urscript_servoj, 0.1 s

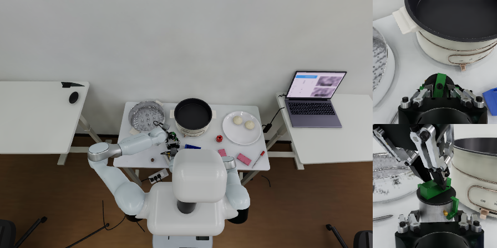R joints -16 83 -72 70 72 17 61, 571 104 40, 90 14 -42, 15 -99 -1, 66. L joints -9 -47 68 -95 -101 33 -32, 566 105 107, 45 -23 -86, -46 -89 0, 22. Camera -128 10 1465, 50 -1 -86, 0 -100 1
servoj([-0.2854, 1.4480, -1.2505, 1.2254, 1.2497, 0.2924, 1.0565]) # right
rq_move(53) # right
servoj([-0.1638, -0.8231, 1.1918, -1.6505, -1.7590, 0.5701, -0.5556]) # left
rq_move(189) # left

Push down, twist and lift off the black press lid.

servoj([-0.2855, 1.4482, -1.2506, 1.2261, 1.2496, 0.2924, 1.0574]) # right
rq_move(178) # right
servoj([-0.1729, -0.8186, 1.1888, -1.6611, -1.7715, 0.5771, -0.5643]) # left
rq_move(255) # left
